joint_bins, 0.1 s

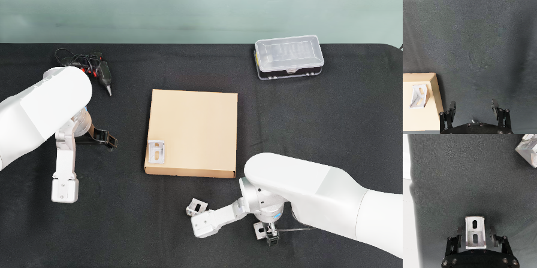R joints 84 31 -111 -93 10 48 60, 393 -148 29, 2 -10 -99, 98 22 0, 52. L joints -103 28 128 -64 25 -50 -39, 541 219 119, 11 -1 -99, 4 100 0, 69. Camera 99 -6 1088, 43 0 -90, -1 -100 0

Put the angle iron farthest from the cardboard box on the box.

127 128 128 128 128 128 127 138 128 128 128 128 128 128 128 255
